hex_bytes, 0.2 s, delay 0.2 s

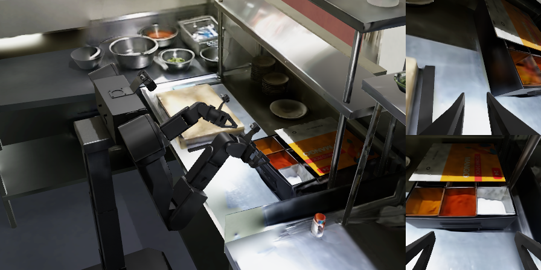R 212 1047 1408, 78 52 35, 40 0 -91, 99. L 135 1130 1725, 86 51 -1, 25 -44 -86, 28. Base. Camera 1248, 0 56 83, 100 0 0

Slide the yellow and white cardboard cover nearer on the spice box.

80080080080080080001E88684C8DE6EC7CF69CB9E800800800
